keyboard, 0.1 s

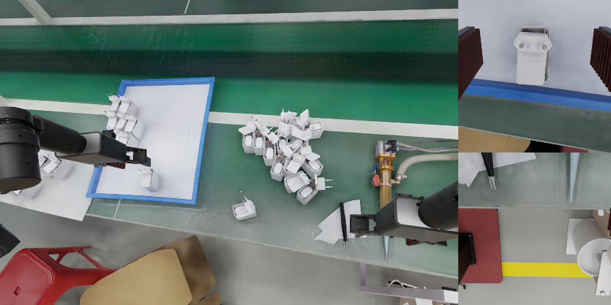R 196 648 83, -2 100 1, 98 3 -18, 86. L -367 633 279, 0 98 21, 100 0 1, 64. Camera 765, -17 90 41, 98 18 0

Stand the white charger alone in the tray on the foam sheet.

L> a1 r2 w1 z2
